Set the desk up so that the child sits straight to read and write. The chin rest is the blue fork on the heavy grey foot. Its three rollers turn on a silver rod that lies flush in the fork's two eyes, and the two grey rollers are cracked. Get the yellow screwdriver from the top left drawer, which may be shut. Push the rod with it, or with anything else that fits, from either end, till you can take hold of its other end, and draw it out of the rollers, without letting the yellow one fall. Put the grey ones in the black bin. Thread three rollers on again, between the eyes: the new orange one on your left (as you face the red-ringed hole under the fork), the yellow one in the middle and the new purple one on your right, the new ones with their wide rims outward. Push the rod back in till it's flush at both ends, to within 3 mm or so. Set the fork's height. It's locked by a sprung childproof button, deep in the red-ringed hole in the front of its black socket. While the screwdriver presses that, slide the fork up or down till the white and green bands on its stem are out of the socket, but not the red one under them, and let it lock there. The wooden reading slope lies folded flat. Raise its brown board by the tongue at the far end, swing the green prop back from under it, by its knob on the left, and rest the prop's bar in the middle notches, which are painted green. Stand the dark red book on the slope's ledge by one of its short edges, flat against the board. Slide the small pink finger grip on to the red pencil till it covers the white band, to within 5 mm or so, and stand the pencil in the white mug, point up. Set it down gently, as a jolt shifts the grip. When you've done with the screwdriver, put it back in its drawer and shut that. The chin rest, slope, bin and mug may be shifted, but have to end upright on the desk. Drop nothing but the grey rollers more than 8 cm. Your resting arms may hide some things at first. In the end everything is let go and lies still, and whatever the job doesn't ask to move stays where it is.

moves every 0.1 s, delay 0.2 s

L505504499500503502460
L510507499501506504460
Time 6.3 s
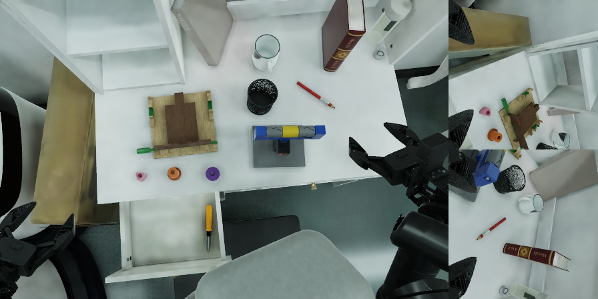C579 R589701304470558576593499537093e589692185 L400703256522558578596502471092e446683150

L512511498500506504460
L512512497500506503460e496485481
L511510497500506503474e492482479
L510512495498506504485
L512511498500507504494
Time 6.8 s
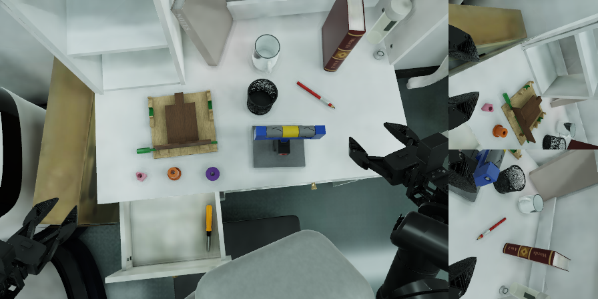C579 R589701304470558576593499537093e589692185 L405705257526558577592509462040e446680146

L513511498500507504500e493485486
L512511497500506503500e489481484
L511511496499507503500
L511511496499506503500
L512510497500507504500e490485490
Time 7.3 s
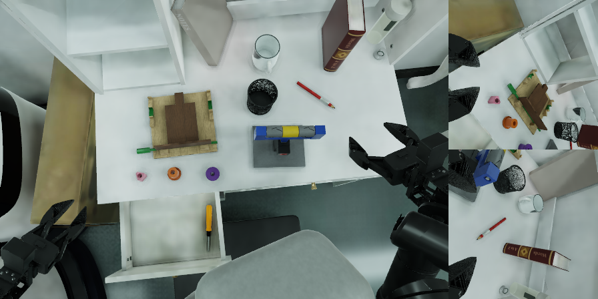C579 R589701304470558576593499537093e589692185 L411710256531560574585517451029e443672139

L512510498500507504500e486482489
L512512496499508504500
L511510497500506503500
L510510498500506503500
L511510498500507504500e486485495
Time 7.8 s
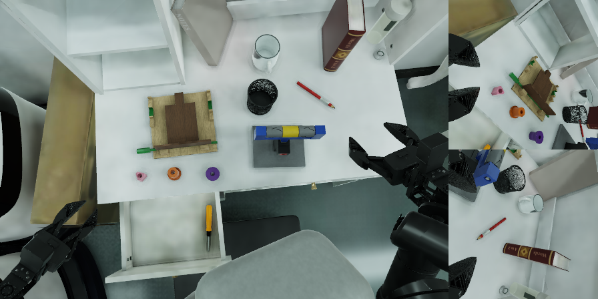C579 R589701304470558576593499537093e589692185 L416714255534562570578523442029e439667136

L512511497500507504500e483483494
L514512495499508504500
L510509497500506503500
L509508498500506503500
L510510498500507504500
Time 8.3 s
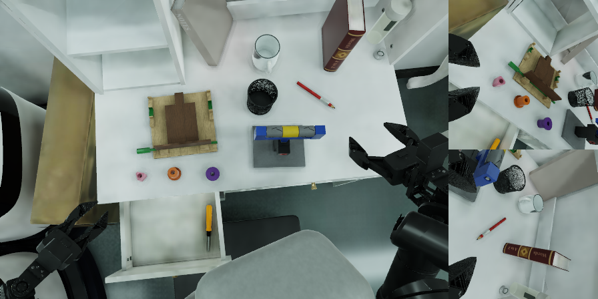C579 R589701304470558576593499537093e589692185 L421718255538564567568529433029e435663135

L512510498500508504500e489493501
L513511497500508503500e489493501
L509509497500506502500
L509509498500505503500
L510509498500507504500
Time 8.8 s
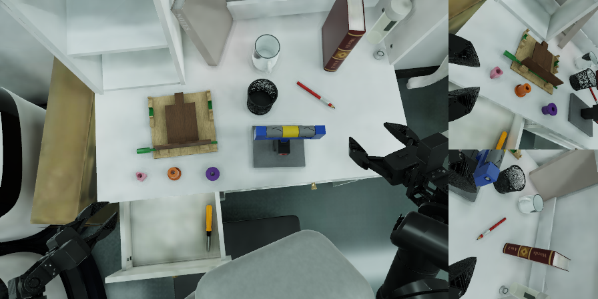C579 R589701304470558576593499537093e589692185 L427722254542566562557534425029e431661135

L513509498500508504500
L512511498501508504500
L509507498501506502500
L507507498500505502500
L510509499500507504500
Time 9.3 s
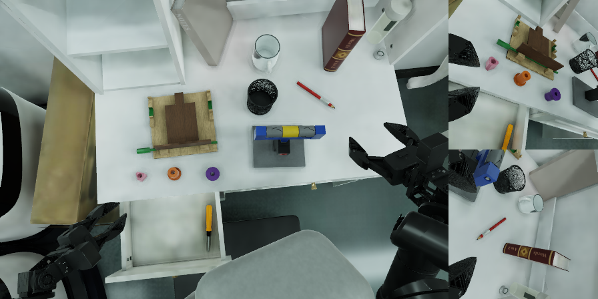C579 R589701304470558576593499537093e589692185 L432727253545568558545538419029e428661136

L512510499501509504500
L512509499501509504500
L507506499500505502500
L508506500501505502500
L510509499501507504500
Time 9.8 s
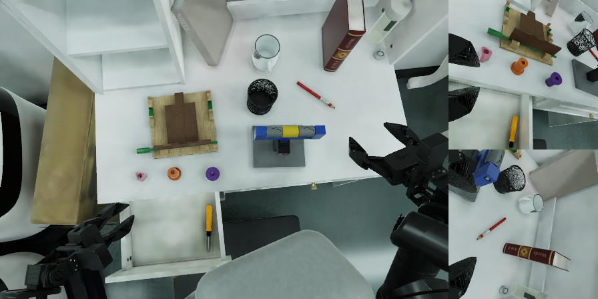C579 R589701304470558576593499537093e589692185 L437731253547571552532541415029e425661139

L512510498501509504500
L512509499501509503500
L511509499501509504500
L511509499501509504500
L512510498501509504500
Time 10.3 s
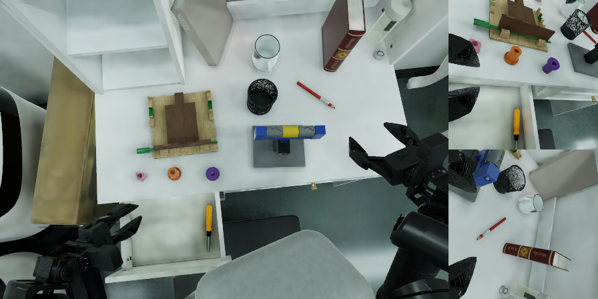C579 R589701304470558576593499537093e589692185 L442735252549574546515545412029e421662142

L511510498501508503500
L511509498501509503500
L510510498501509504500
L511509499501509504500
L511508499501508503500
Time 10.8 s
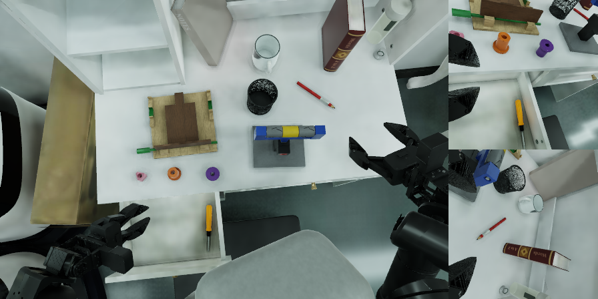C579 R589701304470558576593499537093e589692185 L447740251551576540500547412029e417662145

L510509499501509503500
L511510498501510504500
L511510498501510504500
L510508498501508503500
L509508498501508503500
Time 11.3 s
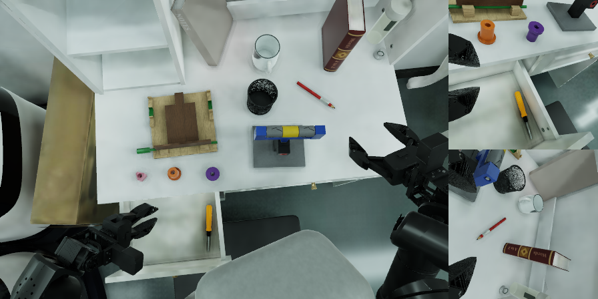C579 R589701304470558576593499537093e589692185 L453745250551579532480548414029e413664151

L510509498501510504500
L510510498501511504500
L508508498501508503500
L508509498501508503500
L510510498502510503500
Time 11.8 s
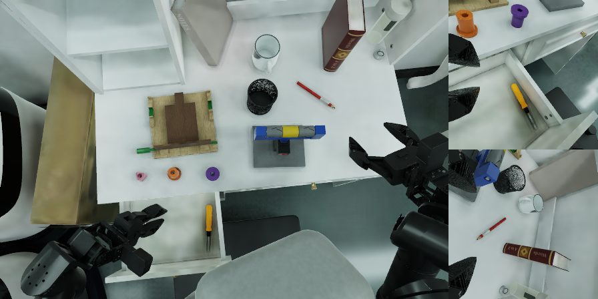C579 R589701304470558576593499537093e589692185 L457749249551582526464547420029e410665156

L511510498502511504500
L508507498501508503500
L508507498501508502500
L508510497501510504500
L509511497501511504500
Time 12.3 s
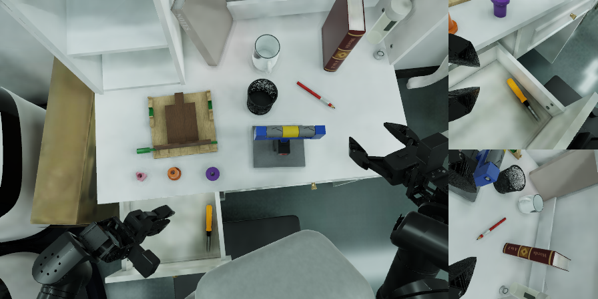C579 R589701304470558576593499537093e589692185 L462754248549585520449547428029e408667162

L507507498501507502500
L506508498501507503500
L508510497502511504500
L510511497502512504500
L506507499501507502500
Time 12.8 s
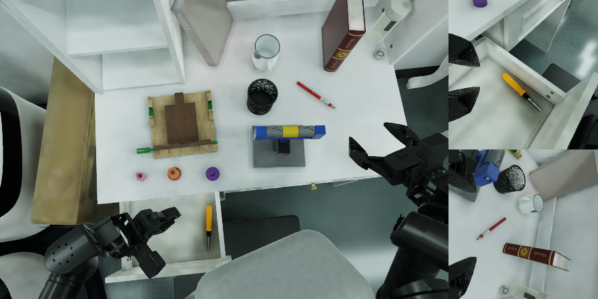C579 R589701304470558576593499537093e589692185 L465758247547587515436545438029e407669167

L506507498501507502500
L507510497502510504500
L510510496502512504500
L510510496502512504500
L510511497502512504500
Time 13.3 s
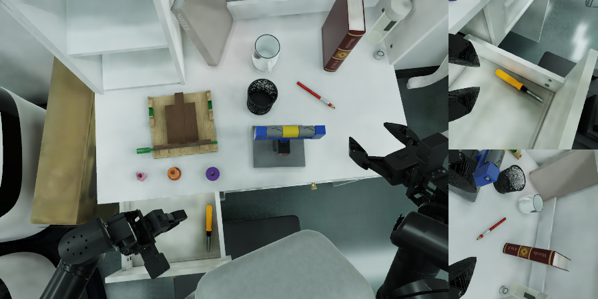C579 R589701304470558576593499537093e589692185 L469763246543590509422542454029e407673173

L510511497502512503500
L510511497502512503500
L510511497502512504500
L511510497502511504500
L510510497502511503500
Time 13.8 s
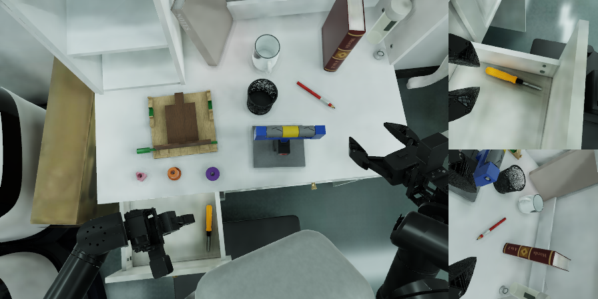C579 R589701304470558576593499537093e589692185 L473768244538592504412537472029e409676179

L510511497502511503500
L509512498503511503500
L508508498502507502500
L507508498501504501500
L506511498501504501500
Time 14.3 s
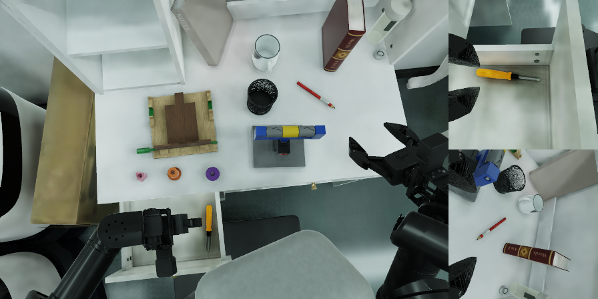C579 R589701304470558576593499537093e589692185 L477774243532595501406532492029e412680185

L507511498500504501500
L506510498500504501500
L506509499500503501500
L505508499500503501500
L504506499
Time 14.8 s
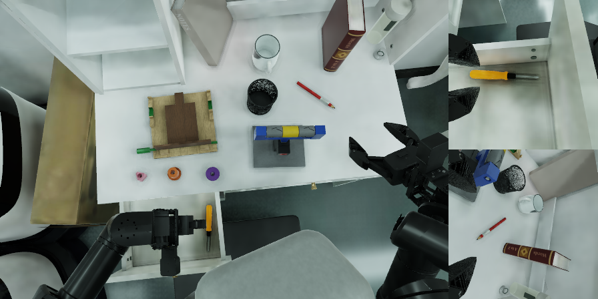C579 R589701304470558576593499537093e589692185 L479779242530595500405530498029e415683187

L503505499
L503506499
L503506500
L503506501
L503505501
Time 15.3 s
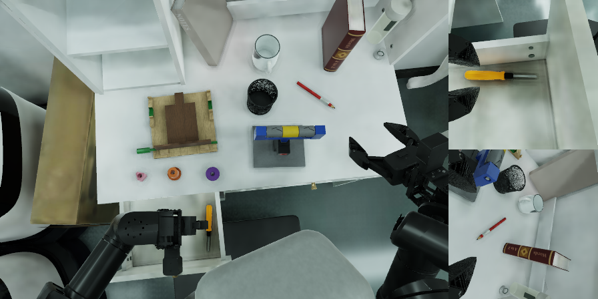C579 R589701304470558576593499537093e589692185 L481782242529596499404529500029e416684188

L502504500
L502504500
L502504501
L503504501
L502504501
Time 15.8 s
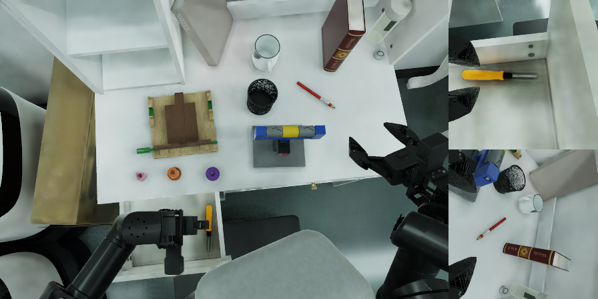C579 R589701304470558576593499537093e589692185 L481784242529596499404529500029e417685188

L502504500
L502504500
L503504500
L502504500
L502504501
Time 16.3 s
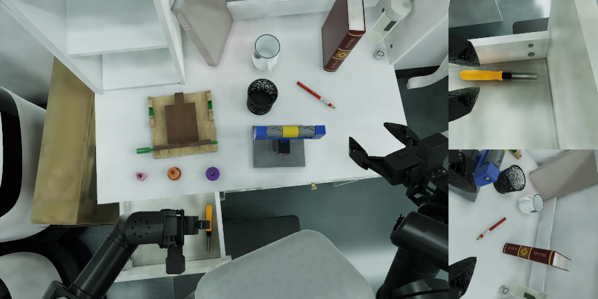C579 R589701304470558576593499537093e589692185 L482786242529596499404529500029e418685189

L502503501
L502502501
hold
hold
hold
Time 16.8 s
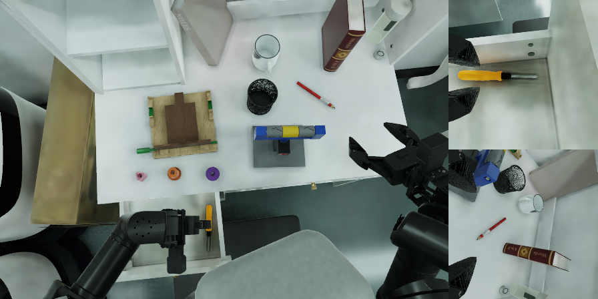C579 R589701304470558576593499537093e589692185 L483787242529596499404529500029e419686189

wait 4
L501505500
L503510500500501500500
L502508499
L502507499
L502509500
L503509499
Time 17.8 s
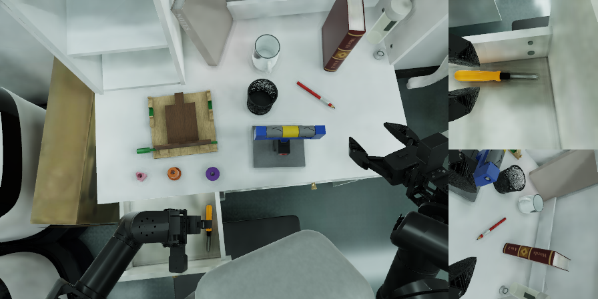C579 R589701304470558576593499537093e589692185 L483790242529596499404529501029e421687190

L503508499
L502507499
L502507500
L502506500
L502505500
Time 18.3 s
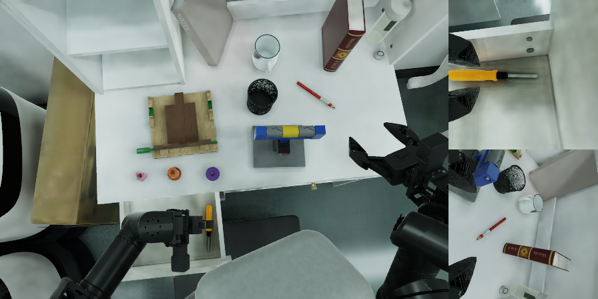C579 R589701304470558576593499537093e589692185 L485795242529596499404529501029e423688191

L502505500
L501505500
L501504499
L501504499
L502504500
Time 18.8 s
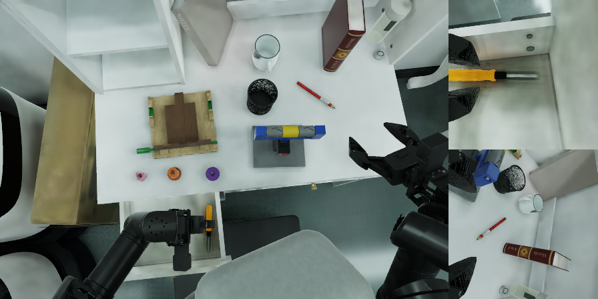C579 R589701304470558576593499537093e589692185 L485798242529596499404529501029e424689192

L501502500
L501502500
L501503500
L501504500
L501504500
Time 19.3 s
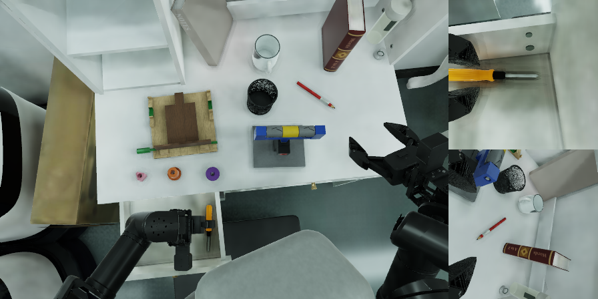C579 R589701304470558576593499537093e589692185 L486799242529596499404529501029e425689193

L501504500
L502503500
L501503500
L501503500
hold
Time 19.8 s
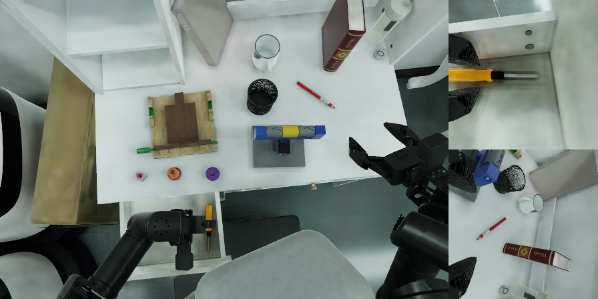C579 R589701304470558576593499537093e589692185 L487801242529596499404529501029e426690193

hold
hold
hold
R500500500500500500460 L500500500500500500471
R500500500500500500460 L500500500500500500471
R500500500500500500460 L500500500500500500481
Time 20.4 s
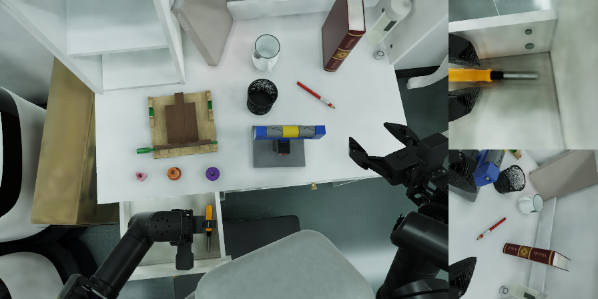C579 R589701304470558576593499537091e589692185 L487801242529596499404529501024e426690193

R500500500500500500475 L500500500500500500482
R500500500500500500491 L500500500500500500482
hold
hold
hold
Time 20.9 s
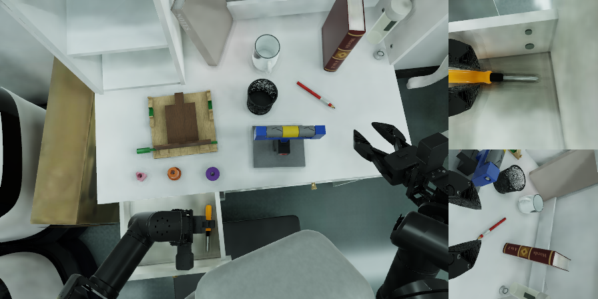C579 R589701304470558576593499537047e589692185 L487801242529596499404529501019e426690193

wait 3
L498494500
L496488500
L495485500
L494486500
Re509497497 L494486500
Re510496496 L494486500
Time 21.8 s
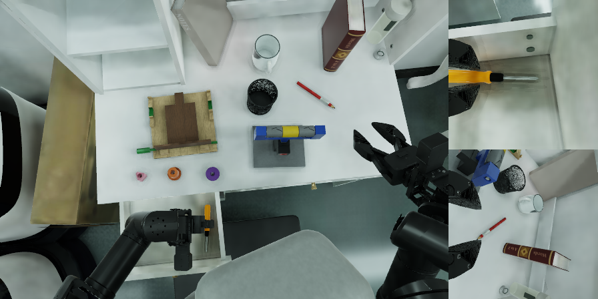C579 R589701304470558576593499537047e590692184 L486796242529596499404529501019e424689192

R502500499 L494485500
L494485499
L495491500
L496491500
Re508497497 L497487499
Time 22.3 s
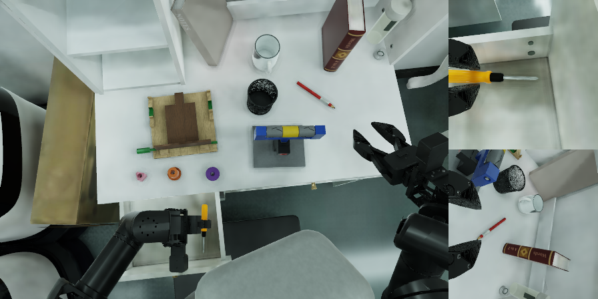C579 R588701304470558576593499538047e592692184 L484790242529596499404529501019e421687190

Re509496496 L496485500500499500490
R502500499 L495485500
L495486500499499500490
L495486500
L495485500499499499490
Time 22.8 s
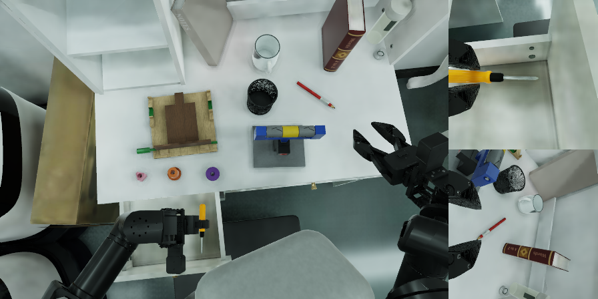C579 R588701304470558576593499538047e595691183 L482783242530596499404529499019e418685189

L495487500
Re507497497 L500489501497493499490
Re509496496 L506489501493487498490
R502501499 L507492501495490498490
L507495502494489498490
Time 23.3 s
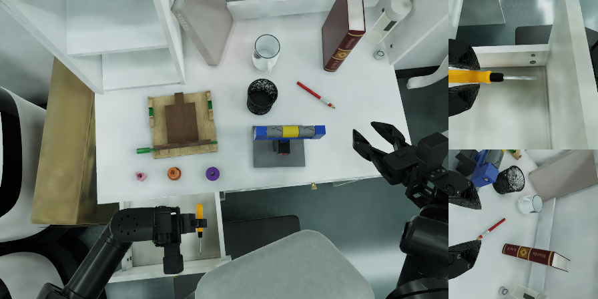C579 R588701304470558576593499538047e596690183 L482777242531595497405531491019e417684187

L510494500491485497490
L513495502491484496490
L512496501491484496490
Re507497498 L512495501490483496490
Re508496497 L512495501490483496490
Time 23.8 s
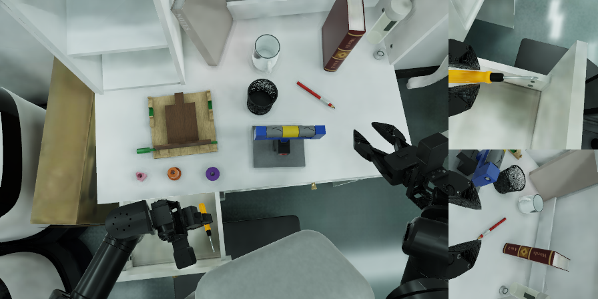C579 R589701304470558576593499538047e597689182 L488774244539592492414533460019e422687184

L513495501490484495490
L513495500490484494490
L512495501490484495490
L512495501490485495490
L513495502490485494490
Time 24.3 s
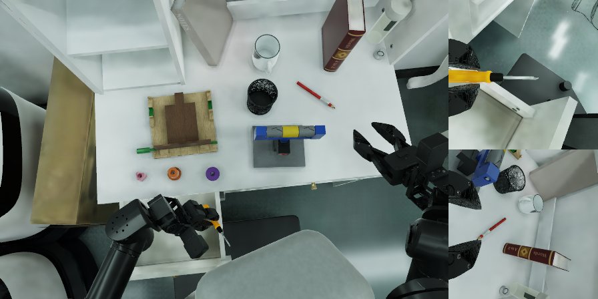C579 R588701304470558576593499537047e599688181 L494771244550586489434530431019e429690180

Re507496498 L513496501489484494490
Re508496497 L513496501489484493490
L513495501490485493490
L511496501490485493490
L512495501489485493490
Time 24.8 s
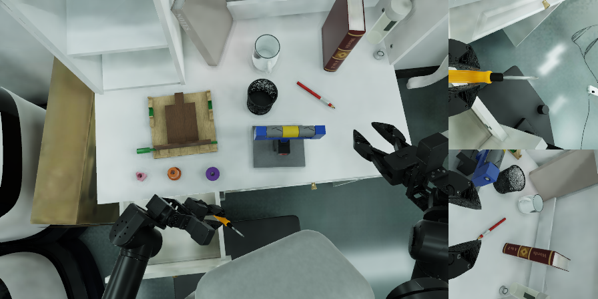C579 R588701304470558576593499537047e601688181 L501769246562578489456522413019e436692177

L511496501488486493490
L513495501489486492490e505500494
Re508496498 L512496501489485492490e502499494
Re509495497 L512497499489487493490
L513496500489487492490
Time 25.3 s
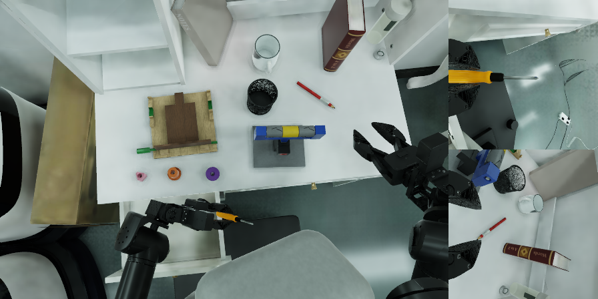C579 R588701304470558576593499538047e601688181 L507766247574567494484508402019e442693173

L513495502489487491490
L511496502488487492490e501499496
L512496502488487492490e497499497
L511496499488489492490
Re507496498 L513495500488488491490
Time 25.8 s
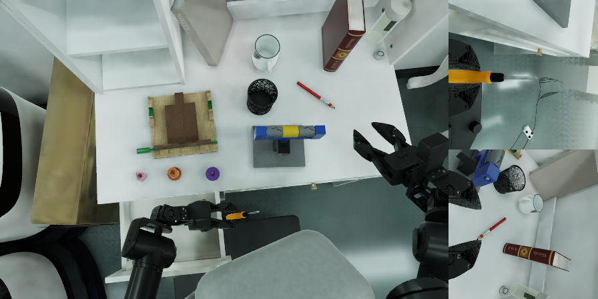C579 R589701304470558576593499537047e603686180 L515764249585552502511486402019e447693170

Re508495498 L513495502487488491490
L512495502487488491490e498499499
R494502499501496500500 L509495503490491493490e489499501
R488503499503492501500 L506499498492495496490
R485506496502490501500 L507496501493495495490
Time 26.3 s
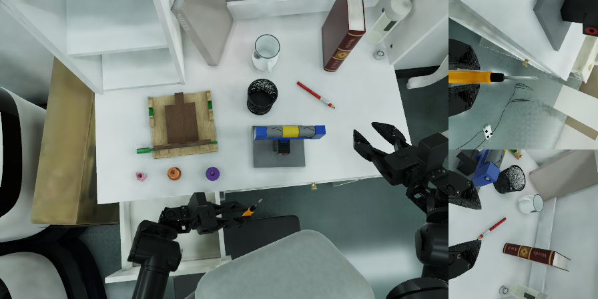C579 R588701304468557576592498540047e606684179 L521762250591539510526462411019e449693169

R488507496501492501500 L506496501494495495490e494499502
R488506498500490501500 L506496502492494495490e491499502
R486506499500486501500e522489504 L507496500490495495490
R490504500500489500500e519490504 L507495501493496495490
R492506499499488500500 L508493504492495495490
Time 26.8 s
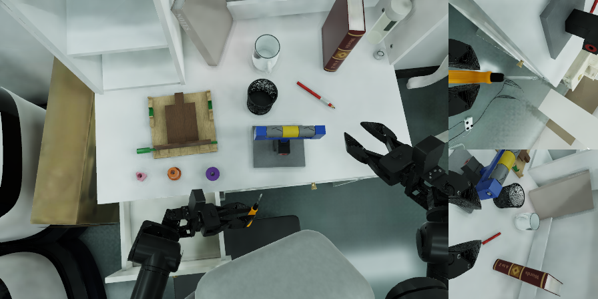C579 R581702303454553571584498555047e610681177 L524760250593533514530448420019e447693170

R489504500500483501500 L509493504489493494490e497500503
R492504501500482500500 L511489506489493493490e494501505
R493504501500483500500 L509491502489496494490
R493503501500483501500 L510489504489496495490
R494503501499482501500 L510488506489496495490
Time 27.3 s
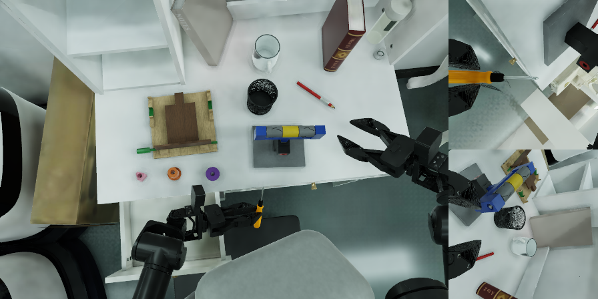C579 R576704303434553554562498578047e622675184 L530756252595525518531429436019e448694171

R496503501500483501500 L509486507489497495490e496502509
R497502501500485500500 L508487507489497496490e493502511
R497503501499490500500 L505492504493499498490
R497501502500491501500 L506490503493500498490
R496501500500490501500 L508487505491499497490
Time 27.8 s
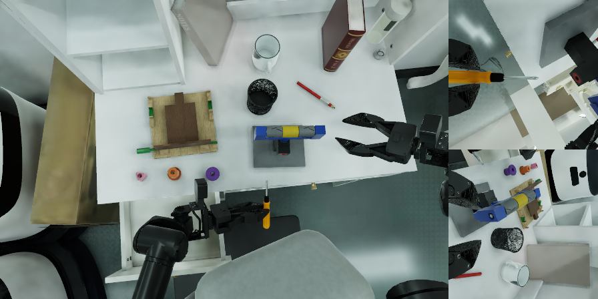C579 R574705303422552535540499592047e629672195 L534752254596522518528417453019e449695174

R498501501500490500500 L508485508491499497490e497502512
R497501500500492500500 L506488507493499498490e493502512
R498501501499492501500 L504491504493501500490
R497501500499491501500 L506489502491501500490
R498501501500491500500 L507484508492500499490
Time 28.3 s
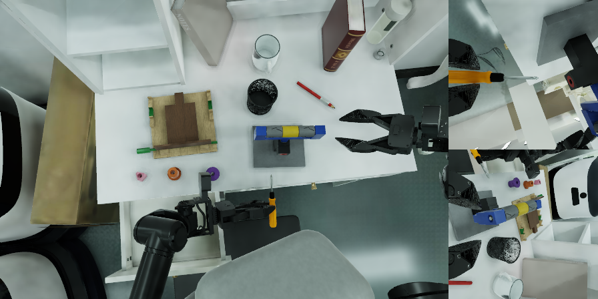C579 R573705303417551521524499597047e631670203 L538747255596521515525409467020e449696179

R497501500500491500500 L506484508492500498490e501502514
R498501501500491500500 L506485508492500499490e498502515
R498500501500492500500 L503491504493501502490
R498501501500493500500 L504490505493501501490
R498501501500494500500 L505488507494501500490
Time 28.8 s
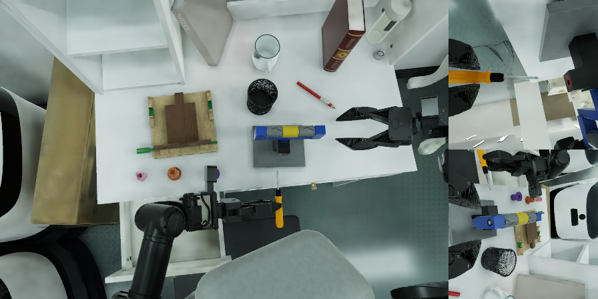C579 R572705302414550507508500600047e631669212 L542741256597523510524405483020e451697185

R499501501500494500500 L504489507495500500490e500501512
R499501501500495500500 L503491506496500500490e494500510
R499501501 L500497503496501501490
Re507491502 L501495503496501500490
Re508490501 L502494506497500500490
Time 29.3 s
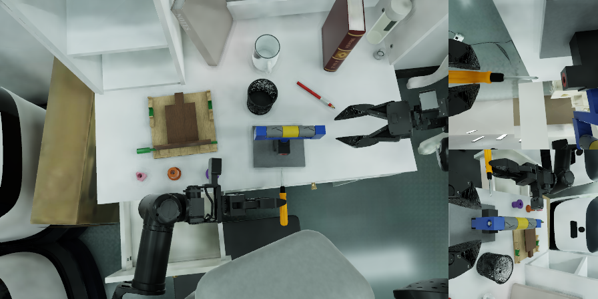C579 R572705303413550499498500600047e631669218 L544737257597525505526404493020e454698191

R500502498 L502494507498499500490e495500509
R499502498 L502494506498499499490e489499508
R499501499 L499500502497501501490
L501498502
Re505494501 L502495505498500500490
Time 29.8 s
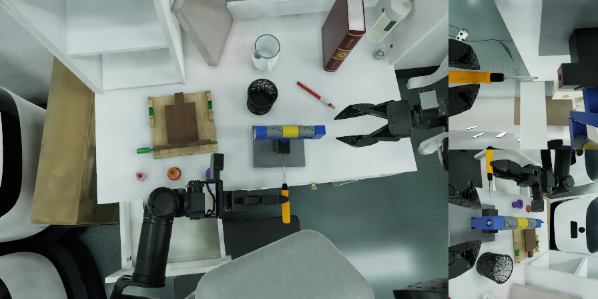C579 R572705303414550499498499600047e633666218 L545735259597526503526403498020e454698195

Re505493501 L501495504e488499508
R500502498 L500496506e481498508
R499502498 L498504501
R499502499 L499502502
L499499505e487498508
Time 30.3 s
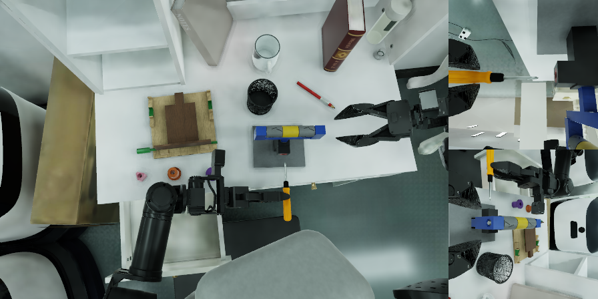C579 R572705303414550499498499600047e634665218 L546733261597526502526403500020e451697198

L499499505e483497509
L498503502
Re504494501 L499502502
Re504494501 L500500504
L500499502e487497507
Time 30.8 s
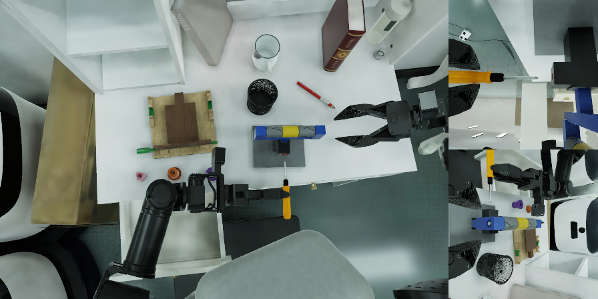C579 R571705303413550499498499600047e634665218 L546733263596526502526403500020e447696201

Le487497506
L498503498
hold
hold
hold
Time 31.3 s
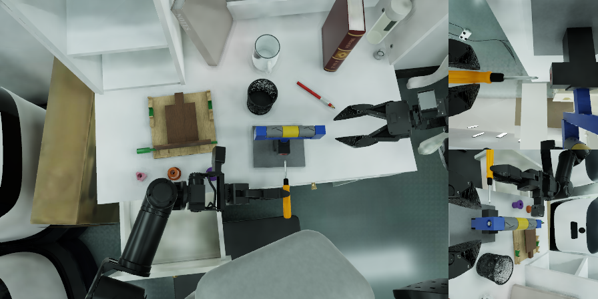C579 R571705303414550498498500600047e635664219 L546733263597526502526403500020e444696202

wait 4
R495502499 L500499502499500500490
R491505499 L500499504
R489507498 L500499505e491496510
R490507498 L500498504e489496511
R491505498 L499502501
R494503499
